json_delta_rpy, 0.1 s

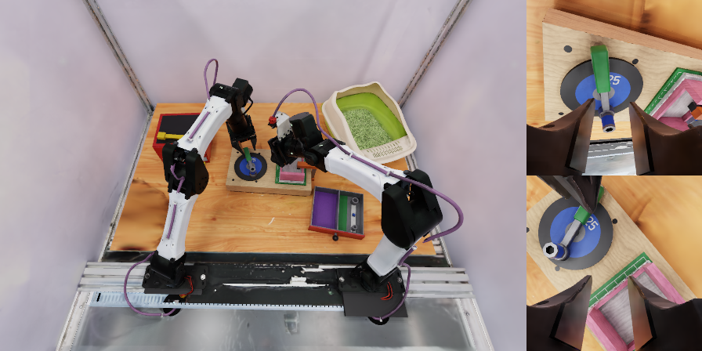R 382 -17 145, 52 59 -62, 73 -68 -4, 38. L 427 89 123, 12 -17 -98, 25 -95 19, 39. Camera -115 11 854, 50 2 -86, 2 -100 -2

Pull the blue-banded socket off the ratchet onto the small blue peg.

{"right": {"position": {"x": -7.3, "y": 16.8, "z": -1.0}, "rotation": {"roll": 0.6, "pitch": -0.8, "yaw": 2.5}, "grip": 0.44}, "left": {"position": {"x": 0.1, "y": 0.1, "z": -0.4}, "rotation": {"roll": 0.0, "pitch": 0.3, "yaw": -0.1}, "grip": 0.46}}
